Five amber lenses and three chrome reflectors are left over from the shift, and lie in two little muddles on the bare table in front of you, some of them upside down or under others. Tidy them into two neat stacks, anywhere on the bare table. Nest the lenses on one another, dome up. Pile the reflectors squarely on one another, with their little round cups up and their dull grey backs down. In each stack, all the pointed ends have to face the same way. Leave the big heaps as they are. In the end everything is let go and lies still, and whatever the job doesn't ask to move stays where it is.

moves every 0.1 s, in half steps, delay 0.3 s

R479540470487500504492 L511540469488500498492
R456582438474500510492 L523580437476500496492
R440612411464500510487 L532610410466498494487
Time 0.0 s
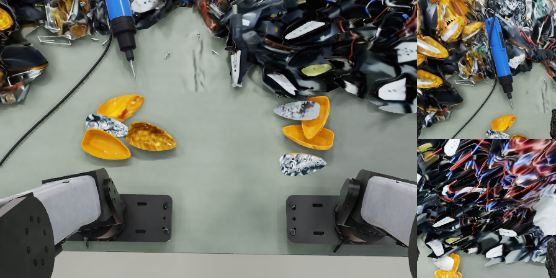C577 R558596328499587550600501501094 L445597329500587549600501498094

R436608402466504508491 L537604401468498497491
R438606398467508500487 L536604399469496501487
R441612396464510496492 L534612394465494502492
R447616406467512490488 L529614403467492504488
R457614418472516487491 L522608417470492507492
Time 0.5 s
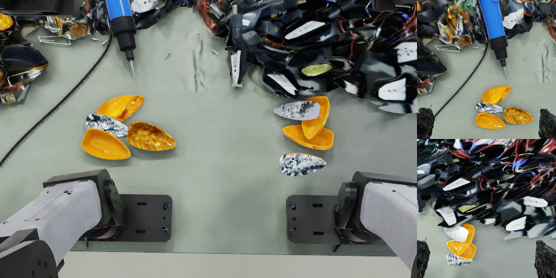C577 R548615315492595530600507505077 L451616315504595530600497496076

R477598447484518487495 L513590447483492507500
R492582476493518491500 L504576474493492505500
R502544500503518494500 L497542495501492504500
R505516509507514497500 L497518504504494503500
R505498509508508499500 L497498506506496503500
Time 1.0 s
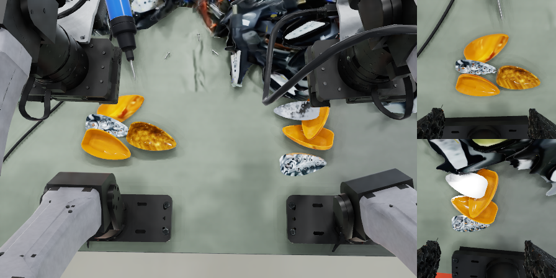C577 R536640296498600504600502506063 L457640297502600507600498496063

R506498503504506499500 L498498500504496503500
R506498499503506496500 L499498496
R505498497 L499498494
R507498495 L499498494
R505498495 L499500494
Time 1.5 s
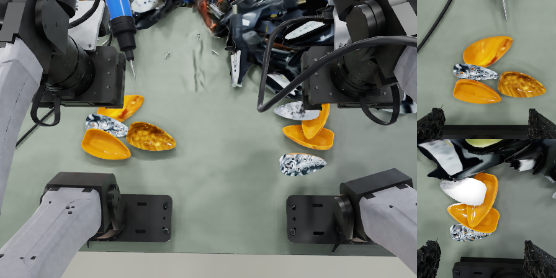C577 R536644297499600506600501501063 L457644298501600508600499498063

R503500494 L499500494
R501502496 L499502494
L499500496
hold
hold
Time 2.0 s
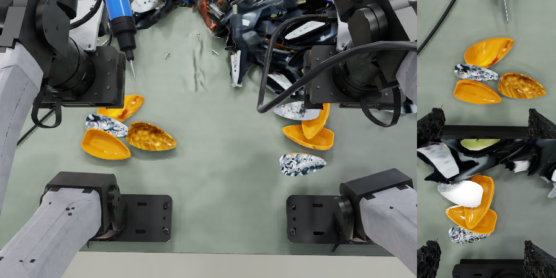C577 R537643297500600508600500498063 L457643298500600509600500499063

hold
L518512489490542508500
L536524480483582517500
L548536472474616524500
L546540469471626529500
L540540470470630533500
L539538472472634534500
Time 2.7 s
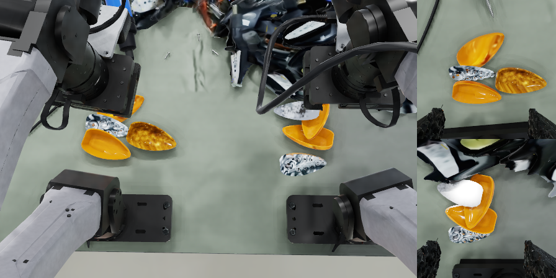C577 R537644297500600508600500498063 L461645297498600507597504476063

L537538474474634536495
L538538478473636538500
L536540482475630536500
L533544487477624537500
L513548496483590526500
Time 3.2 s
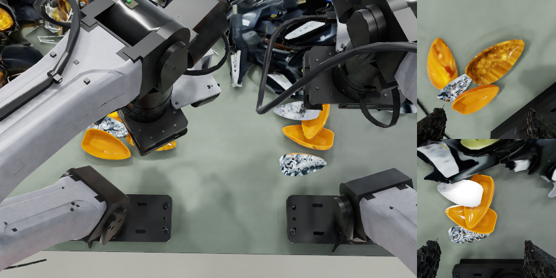C577 R537644297500600508600500498063 L472653290478597499542508410059

L495550503489558518500
L488534508494530509500
L494520509497518508500
L499508508497512506500
L495506503495508505500
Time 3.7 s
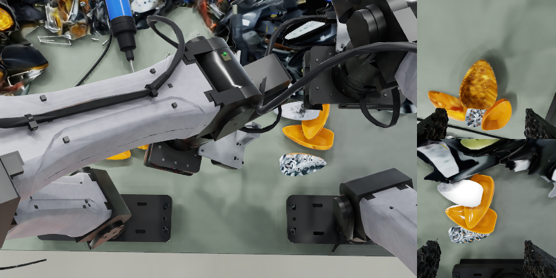C577 R537644297500600508600500499063 L477661287463593507482500402058

L494504501495506507500
L492504501495506507500
L492504499495504505500
L494500499
L496500499
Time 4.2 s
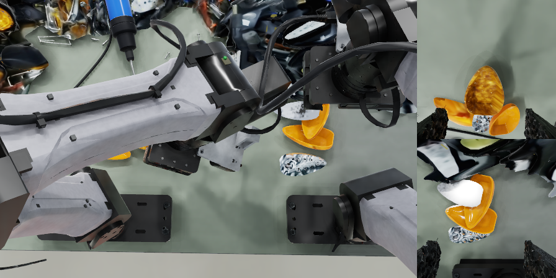C577 R537644297500600508600500499063 L477663288463592509477500403058

hold
hold
hold
L492510501501502504500
L487520504505504507500
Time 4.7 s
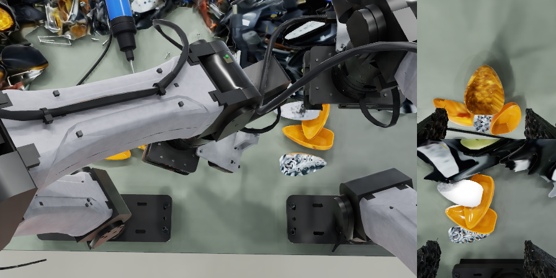C577 R537644297500600508600500499063 L476663288462592509475499403058

L485526506505504507500
L488528508505504505500
L492530511
L492532511
L494528511
L500522510503502496500
L505512509503502494495
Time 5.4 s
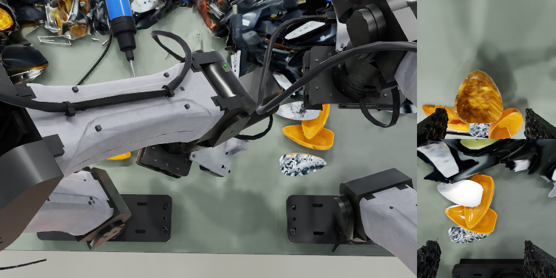C577 R537644297500600508600500499063 L472668288457590510473497404058

L505508507503502496495
L505504505503502496495
L504502503502502498495
L504502503502500498495
L502502502502500498495
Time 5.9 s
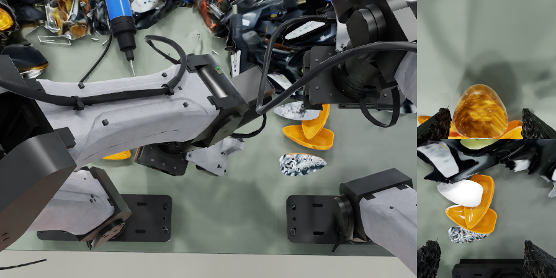C577 R537644297500600508600500499063 L471671289458590510473498404053

L502500502502500498495
L502500500502500498495
L502500500502500498495
L502500500500500498495
L502498502500500498495
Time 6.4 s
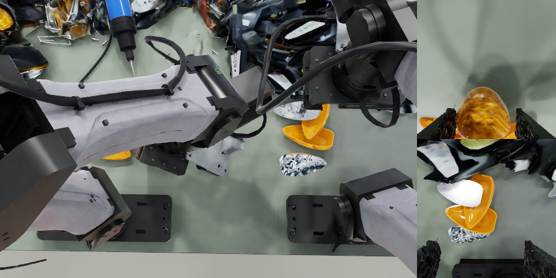C577 R537644297500600508600500499063 L472671289458590511473499404044

L502498500500500498495
L502498500500500498495
L502498500500500498495
R485494507488464520500 L502490500500500500508
R469490515477430537500 L502482500
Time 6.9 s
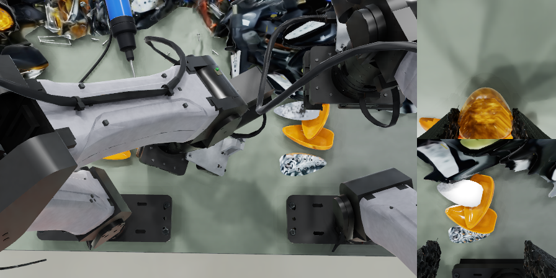C577 R537644297500600508600500499063 L472672289458590511473499404040

R454482522480404559500 L506456503495496493500
R438470528489388577500 L509430506490492488500
R429464522508384593500 L533408518467476458500
R425460522521386603500 L553400523445466432500
R422458519540398610500 L567404524435466406500
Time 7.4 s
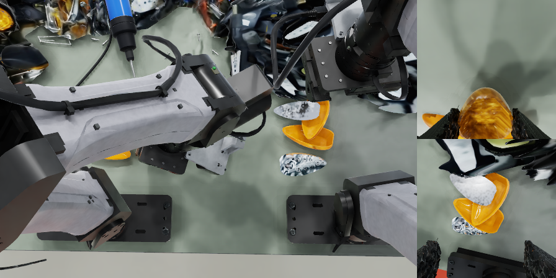C577 R535645300485599493596516523063 L472669290460591512473501404040

R421452523553408615500 L581408514438476388500
R423448525573424616500 L594412506451486372500
R424446530586440616500 L606408510463488362500
R424444530602460613500 L616396520487490354500
R421444533613476611500 L622384535506488349500
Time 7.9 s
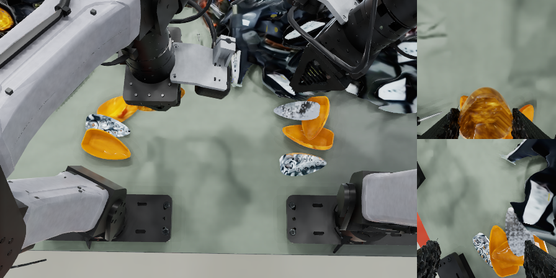C577 R525643305441578480543552574063 L478652301507599487499487401040

R429444534597492586500 L620374545526486348500
R438444542577502562500 L612374554542484349500
R459450538552506539500 L582392545540488387500
R475454528536506526500 L550408537531494424500
R490464523519506520500 L527426531518500452500
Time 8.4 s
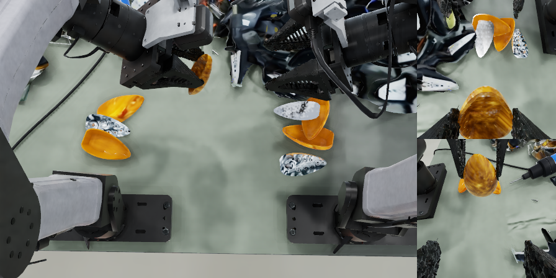C577 R512639307409540492500520598063 L494640306576563488498483401040

R493472515509506516500 L517450519507500469500
R494474511508504514500 L510462510502500476500
R494476509506504513500 L509468506499500480500
R495480507506504511500 L506474501499502484500
R497484506505502507500 L504482499498502489500
